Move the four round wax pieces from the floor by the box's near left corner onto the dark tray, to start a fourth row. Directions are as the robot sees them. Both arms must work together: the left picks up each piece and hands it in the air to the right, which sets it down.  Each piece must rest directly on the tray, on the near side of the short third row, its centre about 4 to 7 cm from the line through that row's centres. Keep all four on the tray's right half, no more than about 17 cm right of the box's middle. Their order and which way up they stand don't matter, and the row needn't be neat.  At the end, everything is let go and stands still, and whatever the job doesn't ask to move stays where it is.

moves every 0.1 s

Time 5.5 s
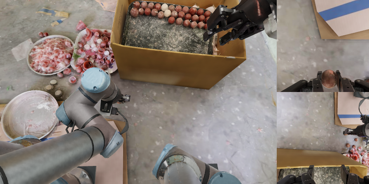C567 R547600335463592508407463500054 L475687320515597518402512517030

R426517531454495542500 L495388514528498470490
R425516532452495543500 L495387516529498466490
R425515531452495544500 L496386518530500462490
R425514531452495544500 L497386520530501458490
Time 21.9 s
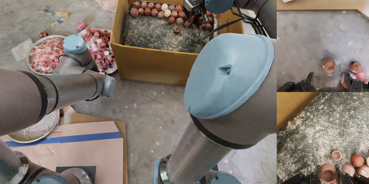C567 R554651400494599514442485580031 L443705352503600503401502516063

R506524509503505491490 L497536500495500504500
R503514505502503495490 L499520500497500502500
R501507502 L500510500
R501503501 L500505500
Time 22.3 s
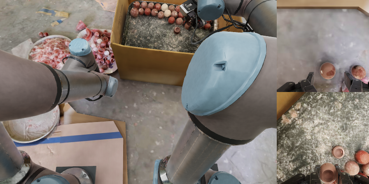C567 R556655401500599516444487582031 L442711352501600500401501516063

L500502500
hold
hold
hold
R500512502 L500511500
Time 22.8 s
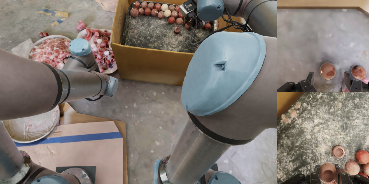C567 R556655401500599516444487582031 L442712352500600500401501516063

R500523504 L500522500
R500533505 L501531500
R500539506 L501537499
R500534505 L501532498
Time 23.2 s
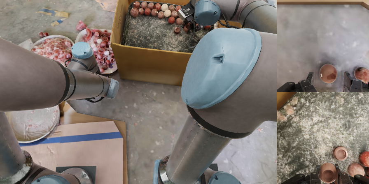C567 R556662402501599517444487582031 L442718352500600500401500516063

R500527504 L500525498
R500517502 L500516498
R500510501 L500510499
R500505501500500500514 L500505499500500500460
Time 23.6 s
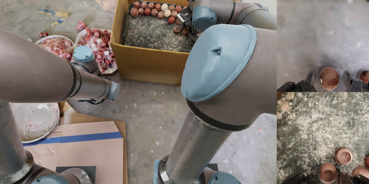C567 R556667403501599517444487582031 L442722352500600500401500516063

R500502500500500500511 L500502499500500500460
R500500500500500500511 L500500499500500500460
R500500500500500500511
R500500500500500500507 L500500499500500500460
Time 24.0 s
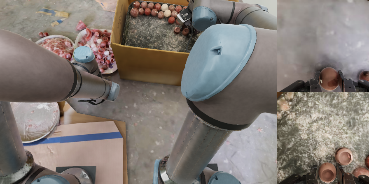C567 R556667403501599517444487582042 L442723352500600500401500516037

L500500499500500500462
L500500500500500500465
L500500500500500500465
R500495499 L500494500500500500465
R500491498 L500489500
